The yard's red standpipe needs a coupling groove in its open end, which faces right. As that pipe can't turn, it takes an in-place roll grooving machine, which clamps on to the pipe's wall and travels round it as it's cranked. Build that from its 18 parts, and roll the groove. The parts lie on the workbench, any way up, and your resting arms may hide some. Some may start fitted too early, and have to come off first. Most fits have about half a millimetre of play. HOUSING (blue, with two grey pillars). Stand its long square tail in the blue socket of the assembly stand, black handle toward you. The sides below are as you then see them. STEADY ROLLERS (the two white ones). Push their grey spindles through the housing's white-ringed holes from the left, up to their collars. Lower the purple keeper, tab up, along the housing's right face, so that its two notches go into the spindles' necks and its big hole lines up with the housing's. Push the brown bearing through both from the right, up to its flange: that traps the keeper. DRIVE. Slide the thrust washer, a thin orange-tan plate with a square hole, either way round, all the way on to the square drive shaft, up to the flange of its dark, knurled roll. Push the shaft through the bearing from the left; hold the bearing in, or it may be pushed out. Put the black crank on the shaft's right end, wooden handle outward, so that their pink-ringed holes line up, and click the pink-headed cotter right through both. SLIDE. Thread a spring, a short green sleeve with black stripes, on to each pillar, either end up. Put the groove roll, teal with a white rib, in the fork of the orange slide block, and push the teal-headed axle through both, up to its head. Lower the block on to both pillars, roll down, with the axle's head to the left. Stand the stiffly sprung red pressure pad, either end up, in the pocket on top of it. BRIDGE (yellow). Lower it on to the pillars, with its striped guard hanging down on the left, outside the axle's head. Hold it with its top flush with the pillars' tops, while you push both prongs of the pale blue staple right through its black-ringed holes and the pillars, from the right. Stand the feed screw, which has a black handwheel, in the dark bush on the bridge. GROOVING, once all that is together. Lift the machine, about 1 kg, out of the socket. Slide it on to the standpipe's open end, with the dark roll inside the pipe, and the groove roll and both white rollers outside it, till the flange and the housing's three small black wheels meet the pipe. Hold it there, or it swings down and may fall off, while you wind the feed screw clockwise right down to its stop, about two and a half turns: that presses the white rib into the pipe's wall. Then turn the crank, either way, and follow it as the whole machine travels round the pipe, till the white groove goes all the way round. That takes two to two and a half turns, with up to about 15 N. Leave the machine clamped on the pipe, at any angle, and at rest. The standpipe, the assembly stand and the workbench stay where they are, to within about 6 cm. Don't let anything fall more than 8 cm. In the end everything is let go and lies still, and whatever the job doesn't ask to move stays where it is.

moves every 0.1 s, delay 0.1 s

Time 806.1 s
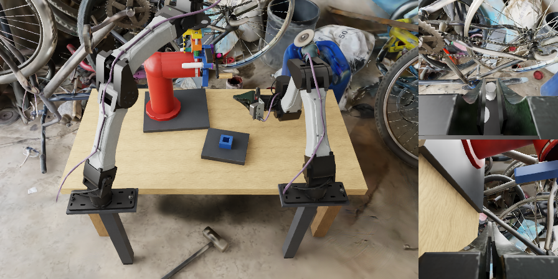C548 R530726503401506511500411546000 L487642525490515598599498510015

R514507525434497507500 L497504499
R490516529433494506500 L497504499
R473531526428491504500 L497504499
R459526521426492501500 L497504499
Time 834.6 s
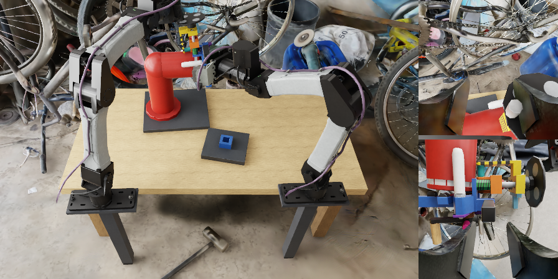C548 R502667492432517571490401514043 L472650528520526595597482485061

R490503511 L485502499499496504500
R490501511 L485502499499496504500
R490501511 L485502499499496504500
R492502510 L485502499499496504500
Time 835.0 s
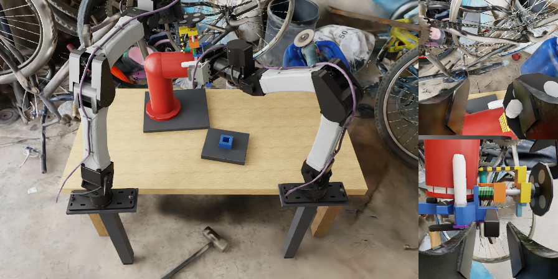C548 R498668495432517571490402514043 L472650528520526595597482485061

R493502509 L485502499499496504500
R497501505 L485502499499496504500
R499500503 L485502499499496504500
L485502499499496504500
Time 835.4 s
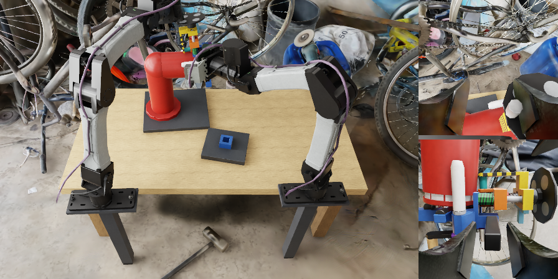C548 R497669497432517571490402514043 L472650528520526595597482485061

L485502499499496504500
L485502499498496504500
L485502499498496504500
L485503499499496504500
L485502499499496504500
L485502499499496504500
L485503499498496504500
L485502499499496504500
L485502499499496504500
L485502499499496504500
R501500501499500500460 L485502499498496504500
R501500501499500500460 L485502499499496504500
